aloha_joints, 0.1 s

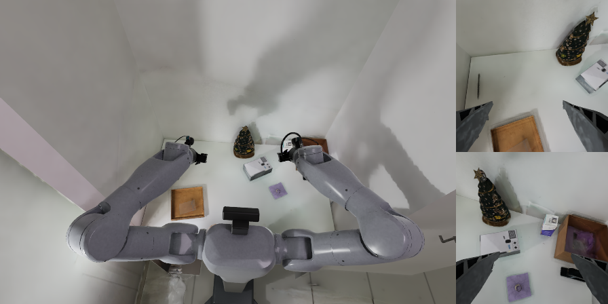R joints -83 54 97 -128 152 30 -19, 416 -212 300, 64 6 -76, 22 -97 12, 82. L joints 74 56 -97 -131 -169 37 25, 364 205 311, 57 -5 -82, -12 -99 -2, 83. Camera -194 25 1187, 56 3 -83, 6 -100 0
[1.286, 0.983, -1.689, -2.278, -2.946, 0.647, 0.433, 1.00, -1.456, 0.950, 1.700, -2.234, 2.654, 0.518, -0.332, 0.99]

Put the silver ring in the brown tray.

[1.286, 0.983, -1.689, -2.278, -2.946, 0.647, 0.433, 1.00, -1.598, 1.001, 1.684, -2.172, 2.468, 0.407, -0.222, 0.99]
